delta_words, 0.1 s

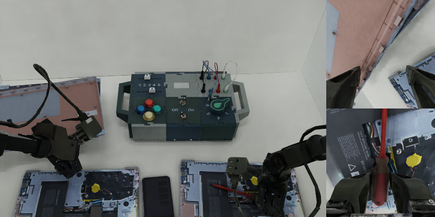R 258 785 336, -1 100 1, 29 0 96, 27. L -294 733 449, -44 76 47, 52 65 -56, 67. Camera 827, 0 78 63, 100 0 0

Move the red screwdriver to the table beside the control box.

R right 2 down 2 near 4 cw 1 close 27 L left 2 down 10 away 3 tipaway 0
